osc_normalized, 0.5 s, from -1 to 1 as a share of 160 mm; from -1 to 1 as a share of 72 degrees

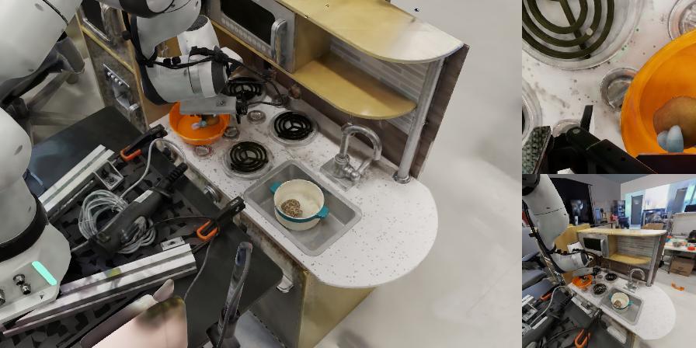R 575 236 110, 16 0 -99, -71 69 -12, 88. Camera 7 -624 1136, 40 49 -77, 78 -63 0

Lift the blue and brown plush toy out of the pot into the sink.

[0.006, 0.022, 0.224, -0.002, 0.004, 0.030, -1.00]
